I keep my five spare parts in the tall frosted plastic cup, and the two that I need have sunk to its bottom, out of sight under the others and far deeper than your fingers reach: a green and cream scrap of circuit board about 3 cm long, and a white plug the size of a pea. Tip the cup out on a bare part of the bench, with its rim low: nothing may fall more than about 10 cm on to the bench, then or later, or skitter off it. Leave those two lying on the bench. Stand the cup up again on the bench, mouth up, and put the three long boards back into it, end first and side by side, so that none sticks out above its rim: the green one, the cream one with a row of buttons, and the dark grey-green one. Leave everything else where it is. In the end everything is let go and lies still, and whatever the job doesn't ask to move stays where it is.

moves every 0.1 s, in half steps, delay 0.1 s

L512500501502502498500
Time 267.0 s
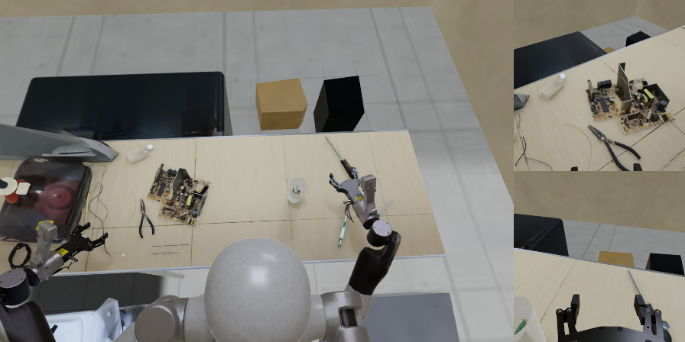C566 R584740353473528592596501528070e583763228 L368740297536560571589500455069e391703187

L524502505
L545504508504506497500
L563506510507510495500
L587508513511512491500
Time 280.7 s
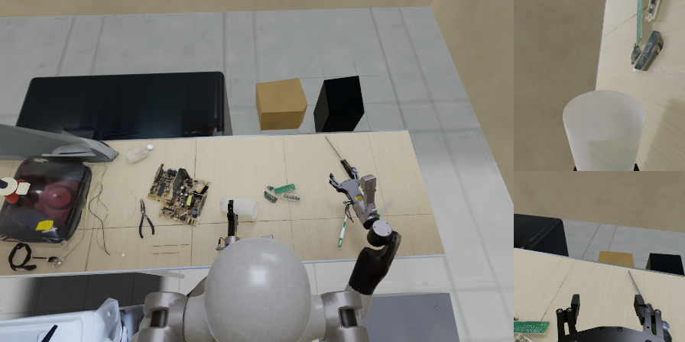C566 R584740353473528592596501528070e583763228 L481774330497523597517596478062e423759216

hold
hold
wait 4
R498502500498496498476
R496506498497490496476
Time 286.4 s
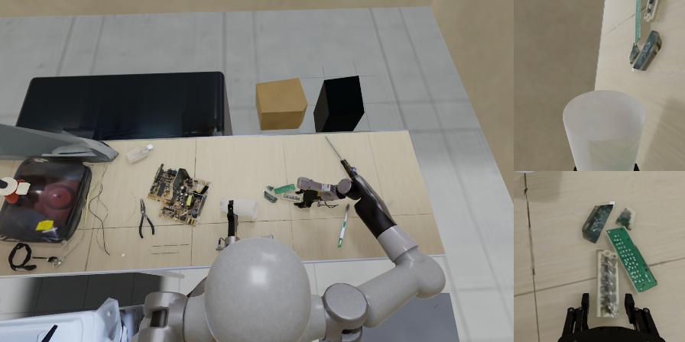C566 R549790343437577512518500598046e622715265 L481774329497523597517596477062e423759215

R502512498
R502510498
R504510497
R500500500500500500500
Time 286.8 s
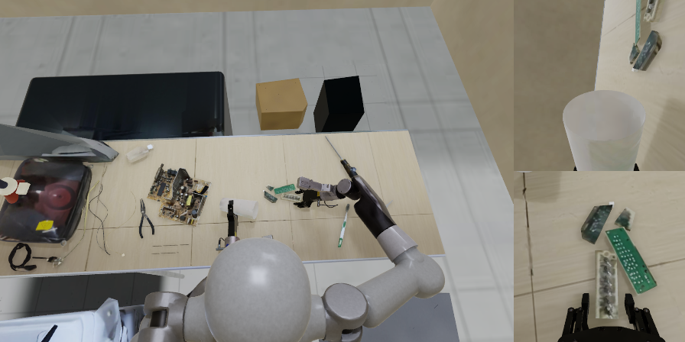C566 R549790343436576512518499598046e622716265 L481774329497523597517596477062e423759215

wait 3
R502500498498500498460
R504500499498502498460
R504498497498500500466
R508496497500500500473
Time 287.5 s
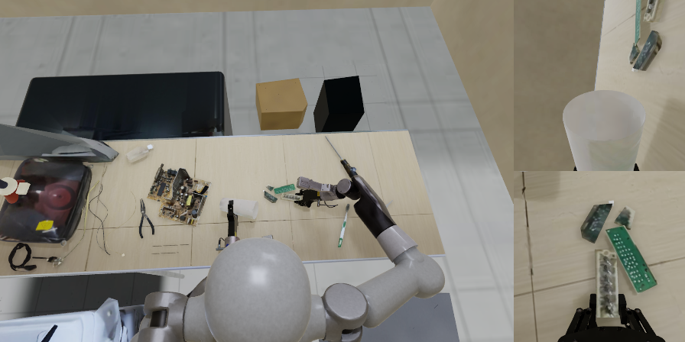C566 R549790343437577512518500598027e622715265 L481774329497523597517596477062e423759215

R514494498500500500473
R518490498500500500473
R521482497
R521474497
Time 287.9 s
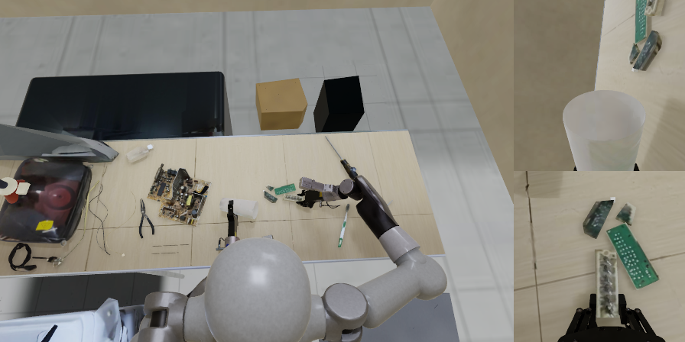C566 R552789342437577511518500598027e623714264 L481774329497523597517596477062e423759215

R500460484500502496490
R481452471499502494490
R453446456499502492490
R438448446499504490490
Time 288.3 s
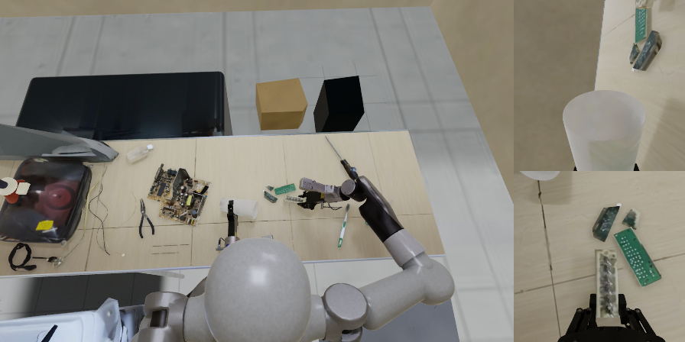C566 R549781336441580511520501598027e626711261 L481774329497523597517596477062e423759215

R423446438501502490490
R423446436499502490490
R425448438499502492490
R427450442501502492490
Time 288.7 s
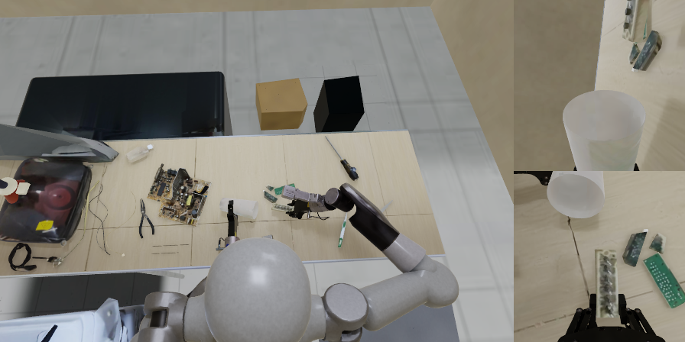C566 R534771323447584512524501597027e626709261 L481774329497523597517596477062e423759215

R445464457501500494490e487520521
R461472471500498496490e488518519
R481488488
R492494497
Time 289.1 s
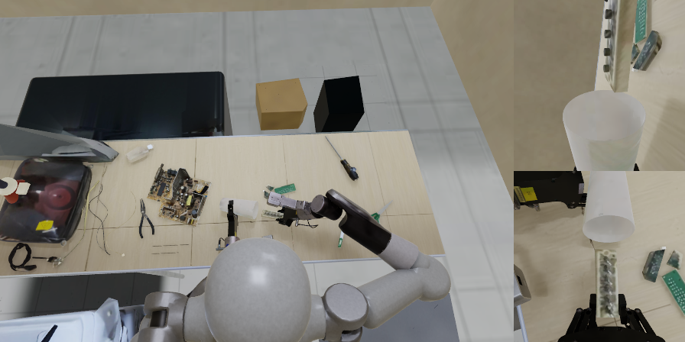C566 R526766316450586512524501597027e624712264 L481774329497523597517596477062e423759215

hold
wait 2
R489500511
R478502517502502500490
R455510521
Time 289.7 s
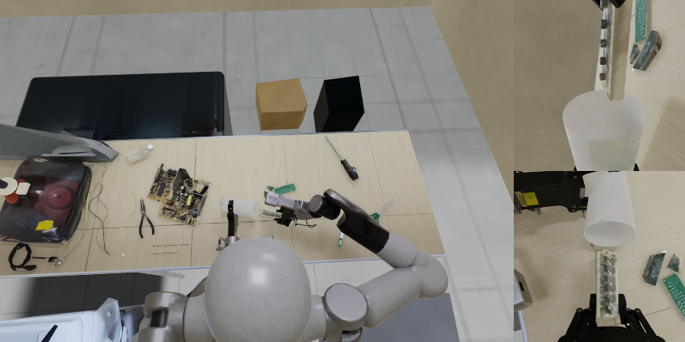C566 R524766318451586513525500597027e622714267 L481774329497523597517596477062e423759215

R439516521
R430518515
R430518513e451522552
R440516511e460510543
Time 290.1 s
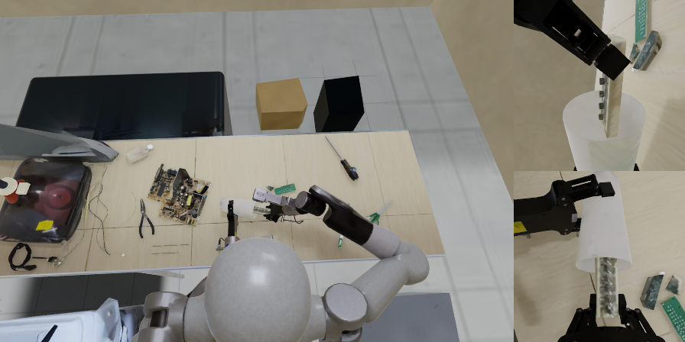C566 R512770322450586513525500597027e614719276 L481774329497523597517596477062e423759215

R454512510
R471506506
R481504504
R492504503500500500514
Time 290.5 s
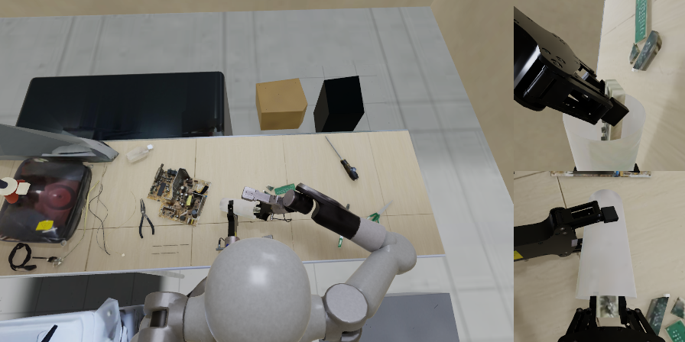C566 R505771324450586513525500597027e609721281 L481774329497523597517596477062e423759215

R498502500500500500508e501488506
R500502500500500500507e503488504
R504500502
hold
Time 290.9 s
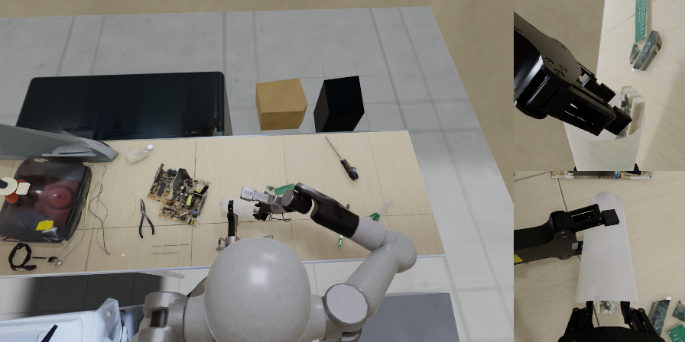C566 R505771324450586513525500597035e609720282 L481774329497523597517596477062e423759215

hold
R508498497
R515494496
R531484494500498500517
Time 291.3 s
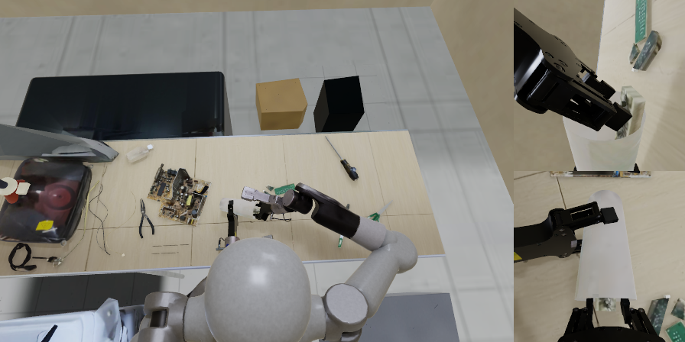C566 R506771324450586513525500597035e611718280 L481774329497523597517596477062e423759215

R543478491500498500517e539454477
R559486509502494500512e544442473
R567494527504490502500
R574510552501484504500
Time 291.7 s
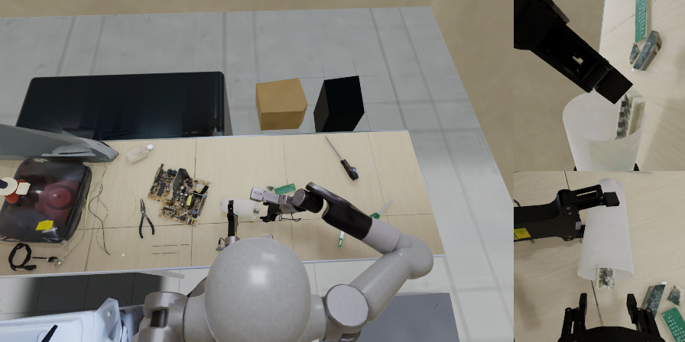C566 R516768324448585510519500598051e616711277 L481774329497523597517596477062e423759215

R574522568499476506500
R577530578499474506500
R575530580501474508500
R573532578501474508500
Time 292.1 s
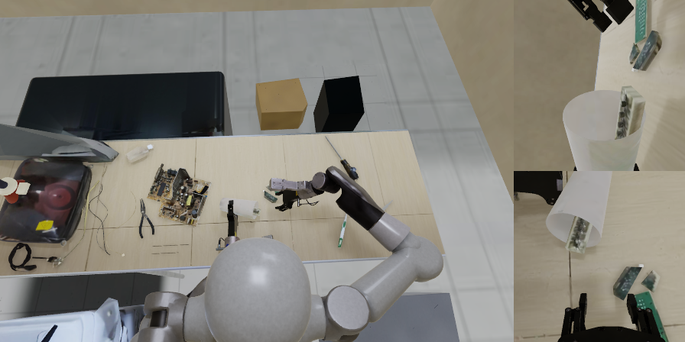C566 R530773338442581499498500600051e617708278 L481774329497523597517596477062e423759215

R573532578499474508500
R565530573499476508500
R560528570499478506500
R542520552500484504500
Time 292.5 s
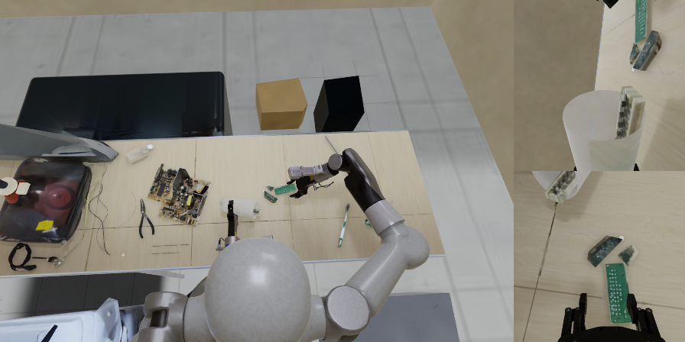C566 R544779351439578487479500598051e609709286 L481774329497523597517596477062e423759215

R524512537500490502500
R510504517
R509500509
hold
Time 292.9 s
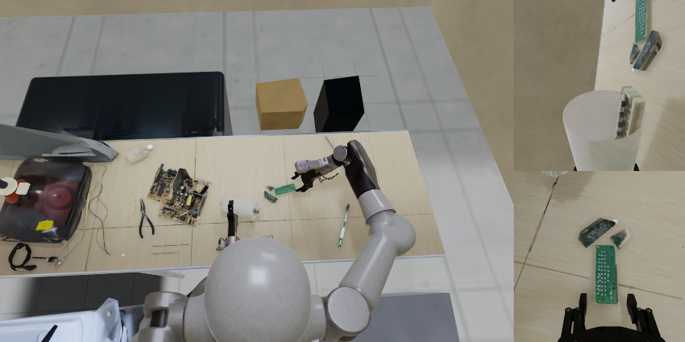C566 R547781356439577484474500597051e602708292 L481774329497523597517596477062e423759215

hold
hold
R494508501
R488516499
R484530496500498502500
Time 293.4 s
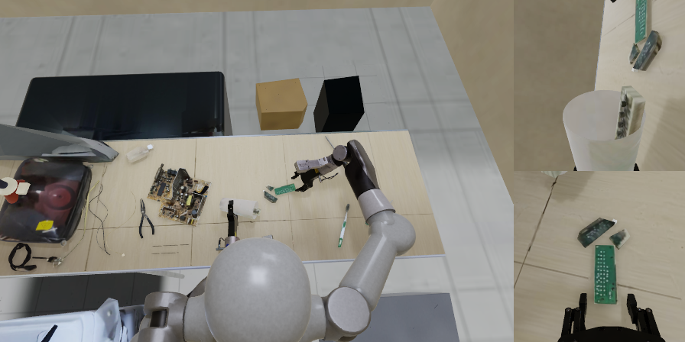C566 R546782356438577484474500597051e601709292 L481774329497523597517596477062e423759215

R483538494
R486536496e487502508
R494528497e491496509
R504518502
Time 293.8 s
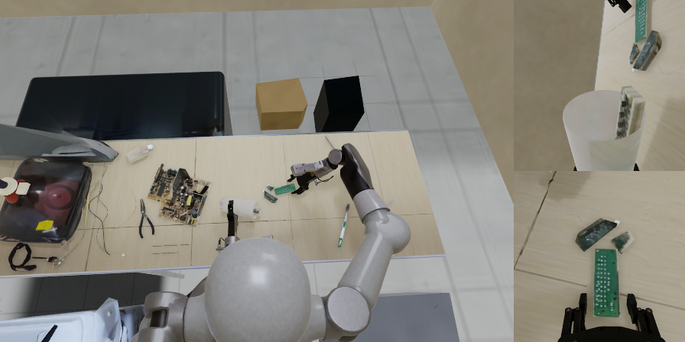C566 R544788355438576483473500596051e599710293 L481774329497523597517596477062e423759215

R502512502
R500508502500500500460
R500504500500500500460
R498502500500500500460
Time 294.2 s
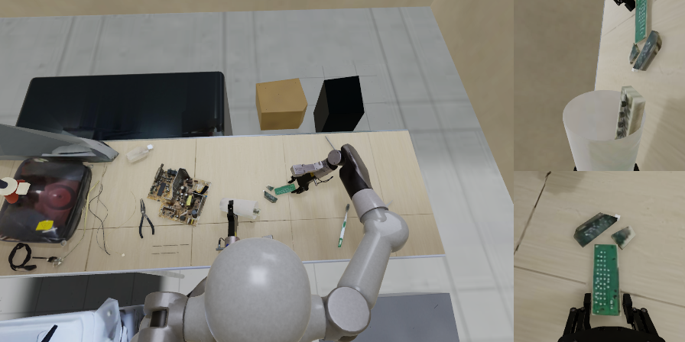C566 R544790356438577483473499596035e598710294 L481774329497523597517596477062e423759215

R500502498500500500465
R500502498500500500465
R500502500500502500465
R500498500
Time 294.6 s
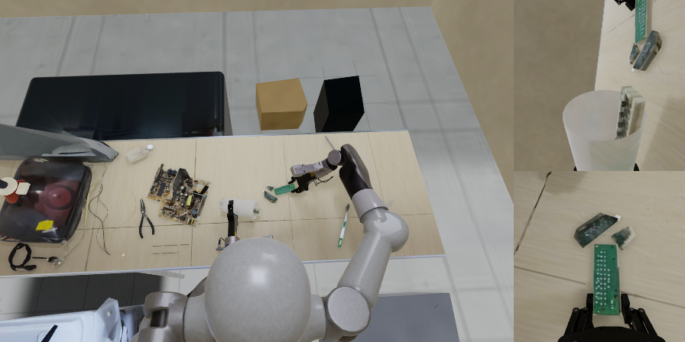C566 R544790355438577483473499596035e599710294 L481774329497523597517596477062e423759215

R500494500
R499480496
R497466494500502500490e521462495
R489452472502512496490e554444471
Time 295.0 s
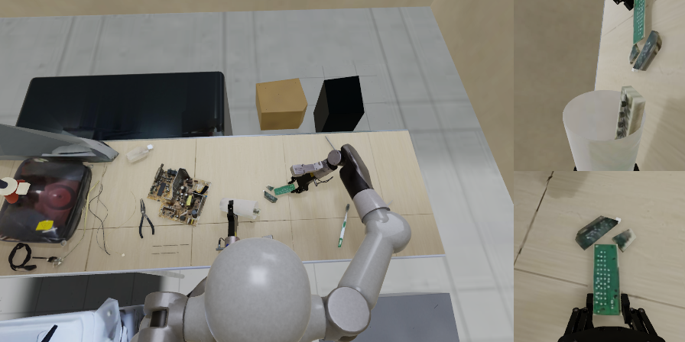C566 R543787354437576483475500597035e603707291 L481774329497523597517596477062e423759215

R488446454501518492490
R477438425501524492490
R469440413501532490490
R466440403503532490490
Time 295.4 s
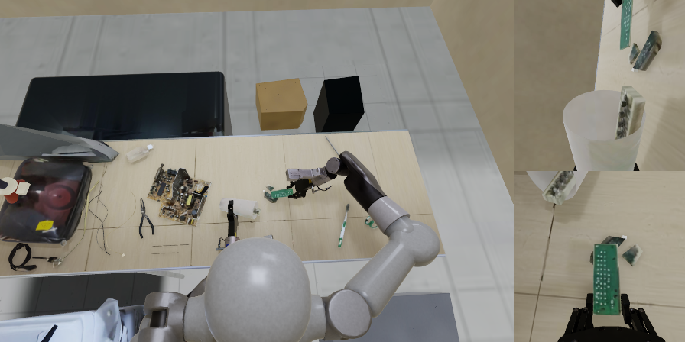C566 R538777341441581495494501600035e615698281 L481774329497523597517596477062e423759215

R466440403503532490490
R465442407501530492490
R465444413501528492490
R476458436503522494490
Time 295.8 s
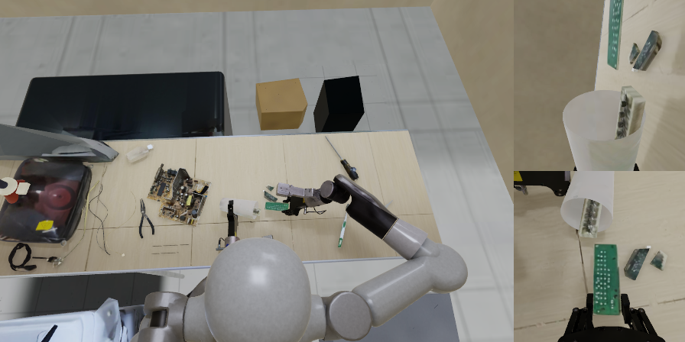C566 R532766323448585509519501598035e625695267 L481774329497523597517596477062e423759215

R483470456502512496490e511510475
R492486481502506498490e505510489
R495498491
hold
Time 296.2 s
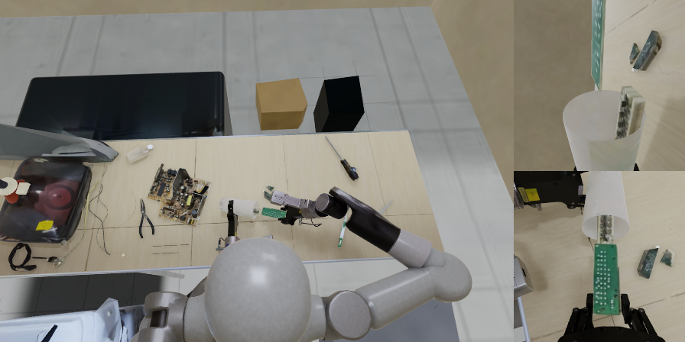C566 R530763318450586513524499597035e626695264 L481774329497523597517596477062e423759215

hold
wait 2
R488502502
R477504505498500500490
R459510509
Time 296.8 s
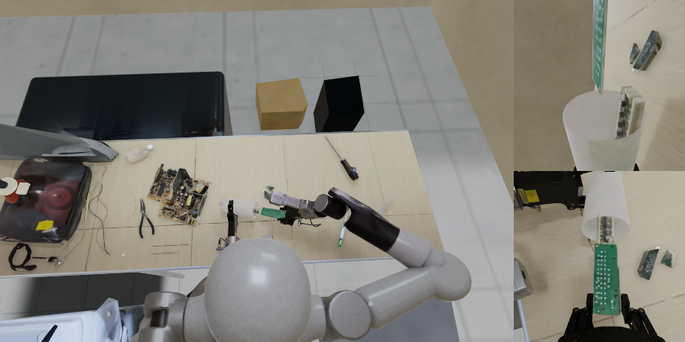C566 R527763318450586512524500597035e625696266 L481774329497523597517596477062e423759215

R446514515
R438518512
R438518512
R440516513
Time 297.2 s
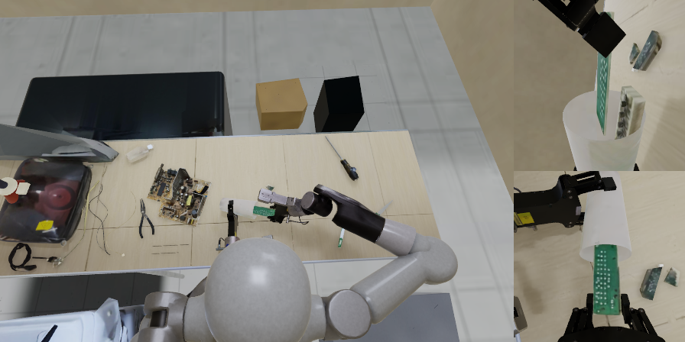C566 R516766321450586513524500597035e619698276 L481774329497523597517596477062e423759215

R442514513
R452512510
R463510507
R477506505
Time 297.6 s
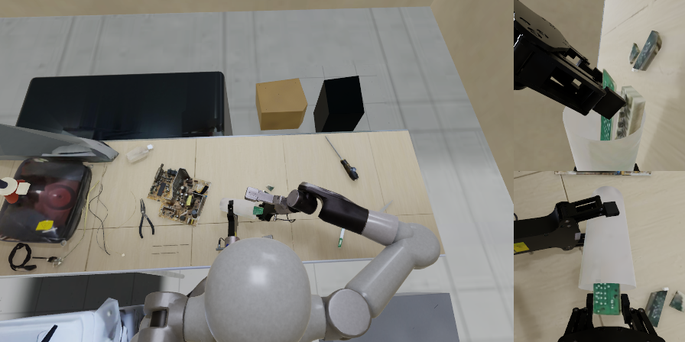C566 R507769323450586512524500597035e613701284 L481774329497523597517596477062e423759215

R483502504
R492500503500500498514e491488511
R498500504500500500507e495488507
R501498506500500500505
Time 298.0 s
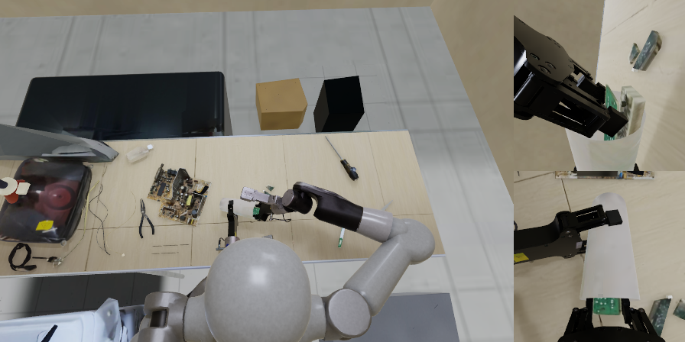C566 R505770323450586512524500597042e611701286 L481774329497523597517596477062e423759215

R501498504
hold
hold
R508494499
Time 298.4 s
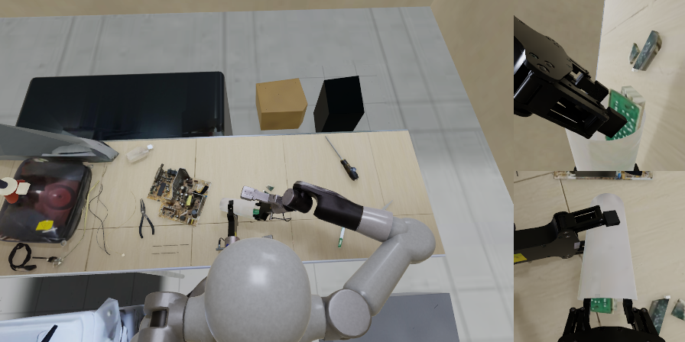C566 R505770323450586512524500597041e611700286 L481774329497523597517596477062e423759215

R517490496
R535484494
R547482492502502500500
R551494510504510502500
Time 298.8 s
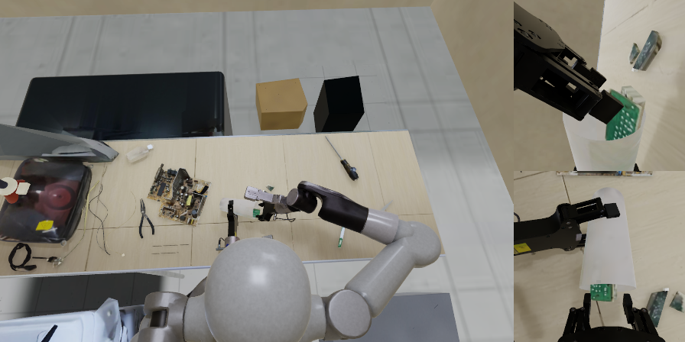C566 R511767322450586512524500597041e615699282 L481774329497523597517596477062e423759215

R551510525503516506500
R549536544503526510500
R547554556504532513500
R545562558502534512500
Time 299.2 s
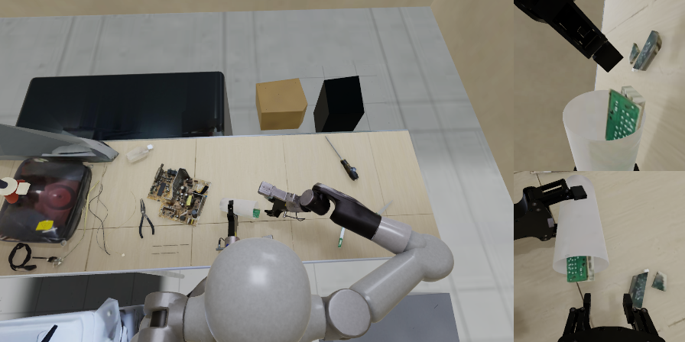C566 R520771331447581524539499592041e620700275 L481774329497523597517596477062e423759215

R544560554503532510500
R531546540501522508500
R521534523499514506500
R511516511500508502500
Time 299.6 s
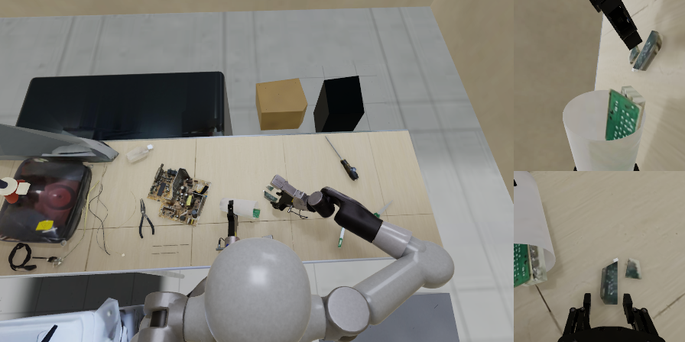C566 R525780340446577534554500584041e622704272 L481774329497523597517596477062e423759215

R506508503
hold
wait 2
R496510503
R491518505
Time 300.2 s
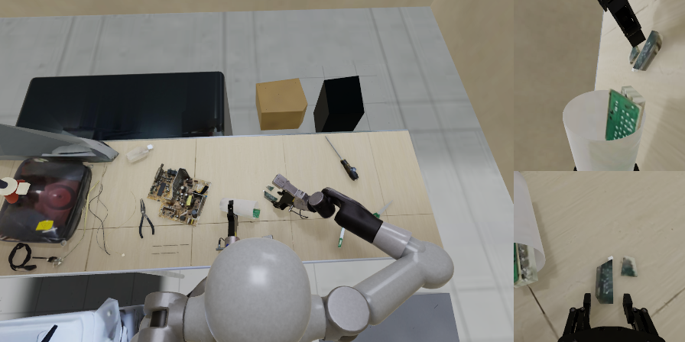C566 R526781341447577535555500583041e621705272 L481774329497523597517596477062e423759215

R485528504
R483536506
R488534502
R494528499502500500500
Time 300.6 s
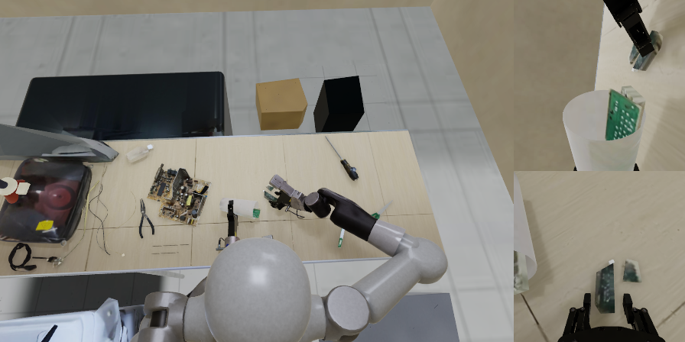C566 R523787342447577535555500583041e619707274 L481774329497523597517596477062e423759215

R500520500
R500516498
R500506500500500500460
R500502500500500500460
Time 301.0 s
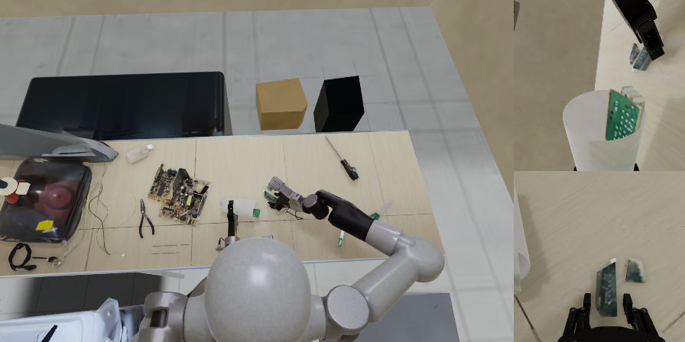C566 R523790342447577536556500583029e618708275 L481774329497523597517596477062e423759215

R500500500500500500471
R500500500500500500474
R500500500500500500474
R500500500500500500474
R502498498
R504494499
R507482495
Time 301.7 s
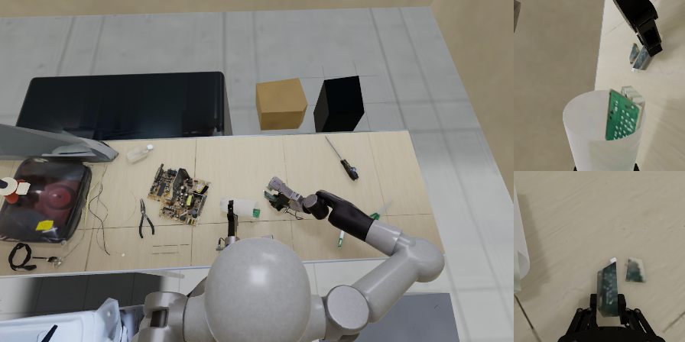C566 R524790342447577536556500583026e619708274 L481774329497523597517596477062e423759215

R507468491500498500490
R509444477498490498490
R510428465499486494490
R506416454499478492490
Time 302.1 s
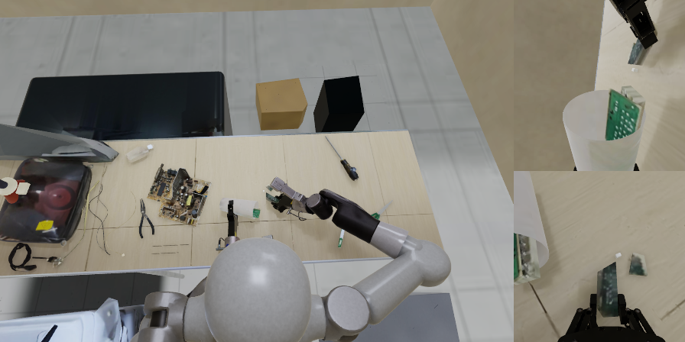C566 R526781337447579531551500586026e621704272 L481774329497523597517596477062e423759215

R498414439497470490490e515474478
R488420438498468488490e507480491
R480430437498468488490
R479450455497476492490
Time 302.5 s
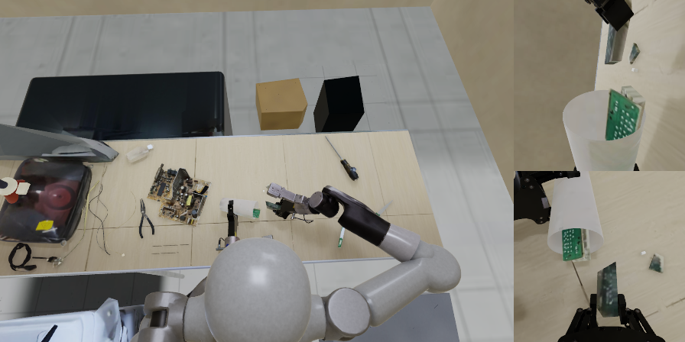C566 R524767323449585516531500595026e623699269 L481774329497523597517596477062e423759215

R483464472499484494490
R492482487500492498490
R495490495
hold
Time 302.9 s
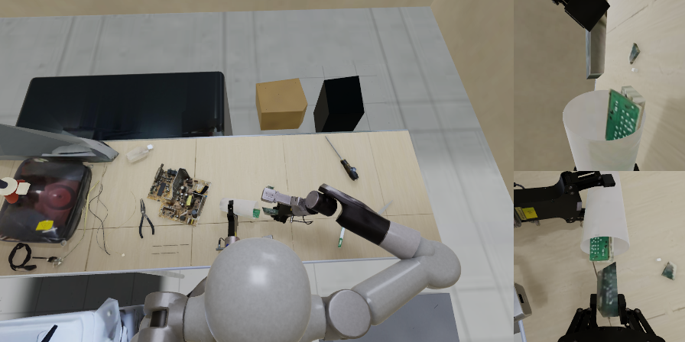C566 R522763320450586512524500597026e623697271 L481774329497523597517596477062e423759215

hold
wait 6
R488502502
R477504505
R459512509 Le519500474
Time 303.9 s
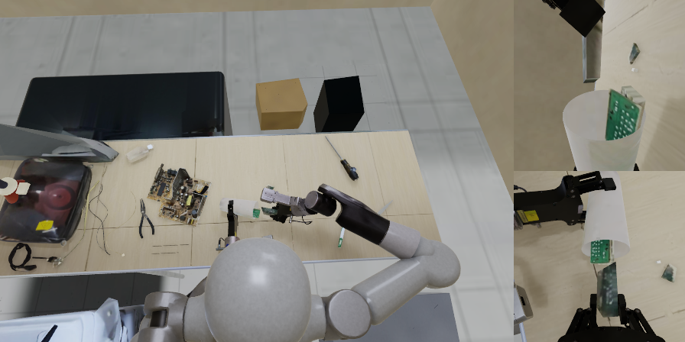C566 R520762320450586513524500597026e621698273 L481774329497523597517596477062e424759215

R446518511 Le526500469
R440520511 L498504498
R442520511
R454516510
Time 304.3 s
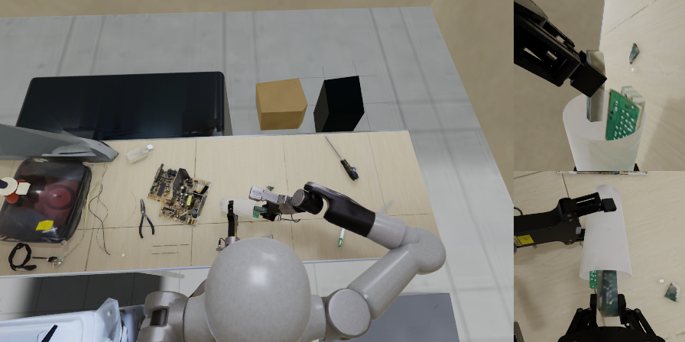C566 R509766323450586513524500597026e615700281 L481774329497524597518596477062e426759211

R465514506e470496532 Le524498471
R477508505e479488524 Le528498467
R487504506 L496506498
R493502505502500498514
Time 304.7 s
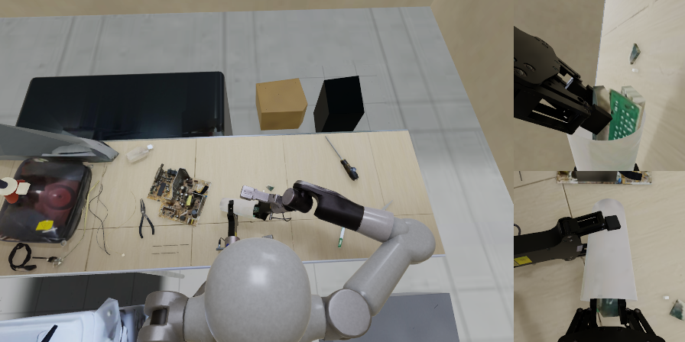C566 R504767323450586512524500597026e610700286 L481774329497524597518596477062e428759209

R498504502500500498507
R500504500500500498505
hold
hold
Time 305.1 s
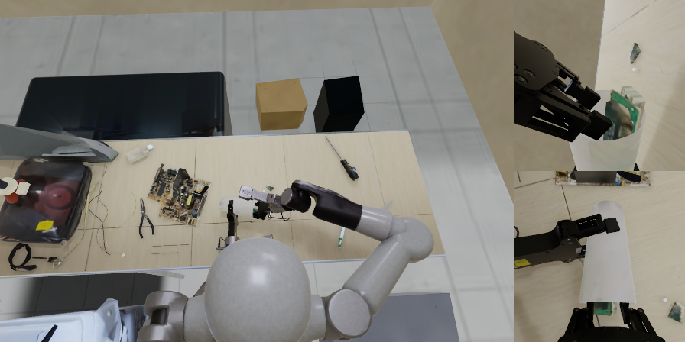C566 R503767324450586513524499597033e610700287 L481774330497523597517596478062e429758209

hold
R510498497
R521492497
R541482493
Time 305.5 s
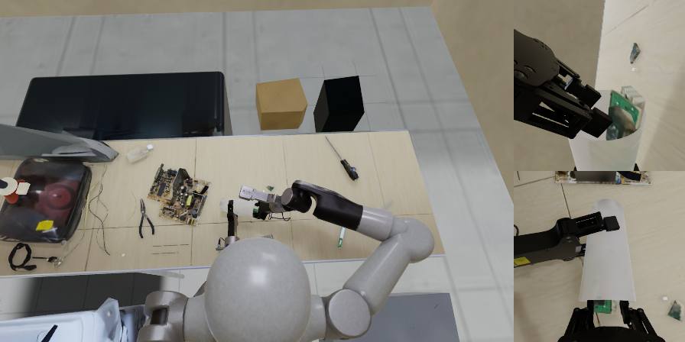C566 R505767323451586513524499597033e612699285 L481774330497523597517596477062e430758208

R556474491 Le514498486
R577470500500500504500 L504498500499500494490e518498484
R590470509501498506500 L506500499496500487490
R606472521503498506500 L512492500495502477490
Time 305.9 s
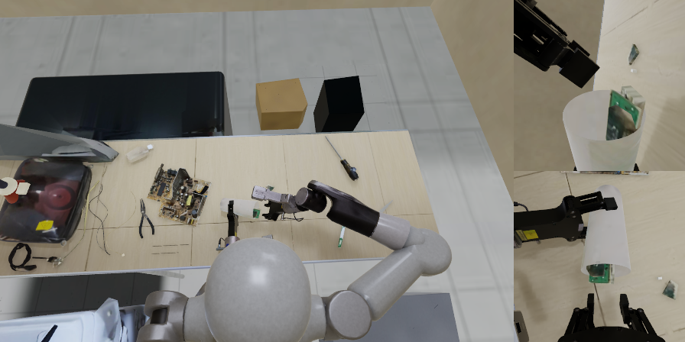C566 R519761322448585511522500598033e620696274 L482775329499525597521595476062e431758206

R612472524503498506500 L516492500494502471490
R617474531501500508500 L516490500492500467490
R617474531501498508500 L518488500491500463490
R619476531503498508500 L518486500491500463490
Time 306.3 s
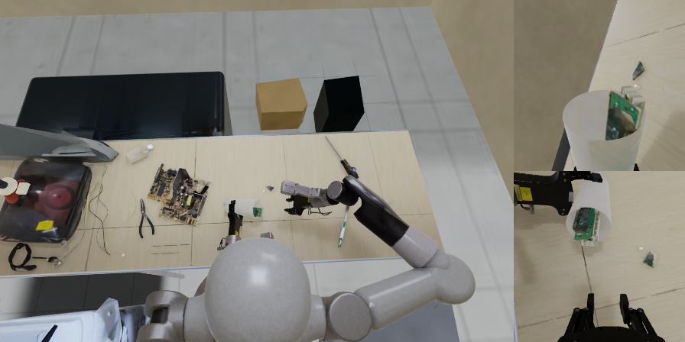C566 R541756327443582510517500599033e628693260 L486774329507532595543585469062e434758204

R617474531503500508500 L518488500490500465490
R611476528501500508500 L518490500491502463490
R605476527501498506500 L518490500491502463490
R580482520501498504500 L512492501490500465490
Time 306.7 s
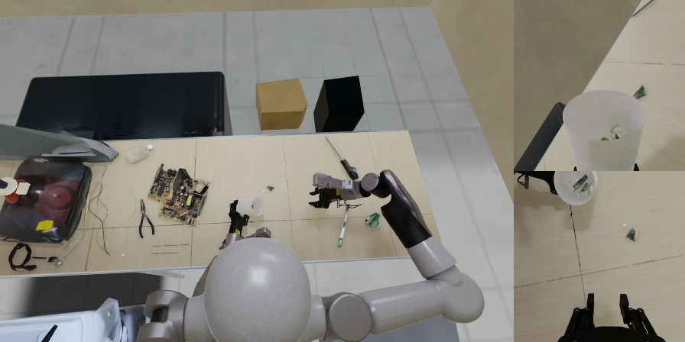C566 R563751332438578509514500599033e630693252 L490773329517536592563567462062e438757201

R554488517 L510492501491500463490
R525494507 L498496504491502463490e495498495
R510496503 L487500504490502465490e484498498
L479500507492502467490
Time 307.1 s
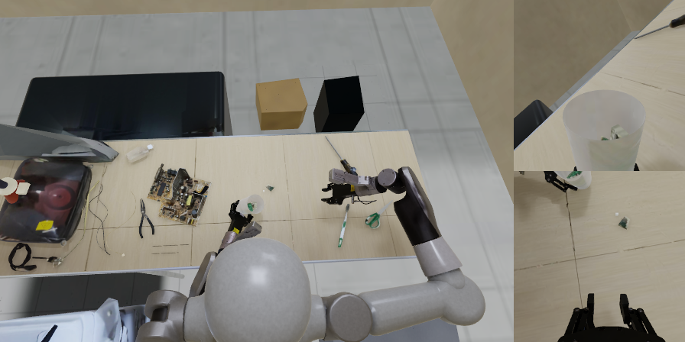C566 R569750333437577509514500599033e631693251 L492773329529537588578544455062e440757199

L477502507490502465490
L475506507490500465490
L475506507492500465490
L477510505492502467490e484498502
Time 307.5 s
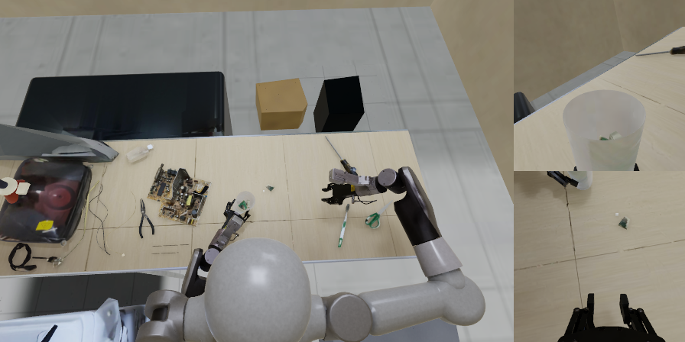C566 R569750333437577509514500599033e631693251 L489774330541534585585518451062e439756198

L475510507492502469490e477500507
L481510508495502479490
L485510506498500488490
L492508503
